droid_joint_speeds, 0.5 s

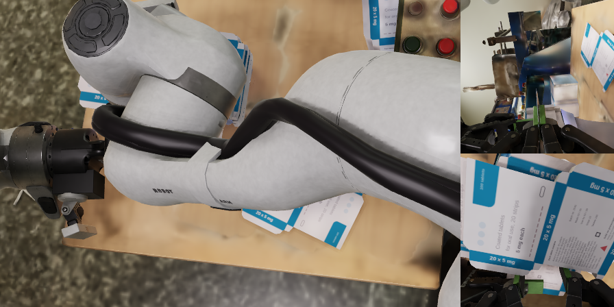R joints 19 25 38 -108 -19 127 54, 376 193 166, -1 0 -100, 21 -98 0, 52. L joints 47 25 -19 -147 -61 92 -101, 338 197 152, 4 -100 0, 0 0 -100, 2. Camera 88 -58 1198, 23 17 -96, 4 -99 -16

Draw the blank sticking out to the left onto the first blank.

[-0.01, 0.00, 0.01, 0.00, 0.00, 0.00, 0.00, 0.41, 0.07, -0.10, 0.07, -0.19, 0.11, -0.02, 0.12, 1.00]
